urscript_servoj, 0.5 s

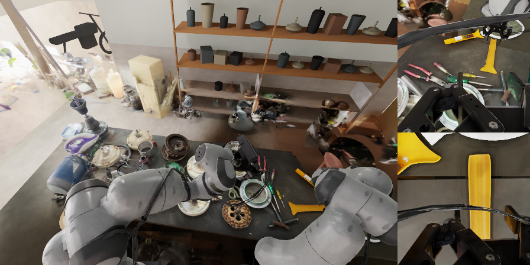R joints -46 20 -2 -127 1 147 -136, 371 -708 64, -1 1 -100, -100 1 1, 62. L joints -70 -2 13 -122 -70 165 -100, 387 -264 397, 22 -79 -57, -96 -27 0, 61. Camera -101 -4 1111, 71 2 -71, 3 -100 0
servoj([-0.8025, 0.3500, -0.0276, -2.2231, 0.0138, 2.5708, -2.3804]) # right
rq_move(74) # right
servoj([-1.2232, -0.0296, 0.2199, -2.1370, -1.2172, 2.8876, -1.7379]) # left
rq_move(76) # left

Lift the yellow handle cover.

servoj([-0.8135, 0.3862, -0.0199, -2.2209, 0.0118, 2.6043, -2.4221]) # right
rq_move(75) # right
rq_move(77) # left
